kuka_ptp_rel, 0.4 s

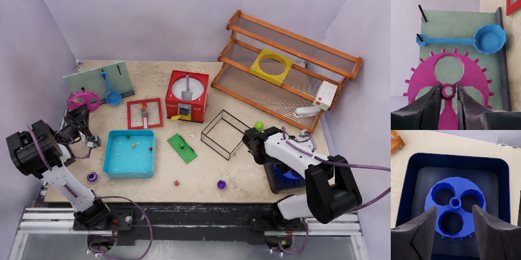R joints 24 80 42 -71 63 112, 199 -366 113, 21 -88 -43, -97 -24 0, 46. L joints 37 111 32 72 75 95, 389 407 130, 79 -61 -3, -6 -2 -100, 19. Camera -155 3 963, 48 -2 -88, 0 -100 2

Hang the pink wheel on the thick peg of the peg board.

R: GRIP(47.5)
L: PTP_REL {A1 0.00, A2 -0.86, A3 -0.04, A4 -2.05, A5 -0.04, A6 1.18}
L: GRIP(0.0)
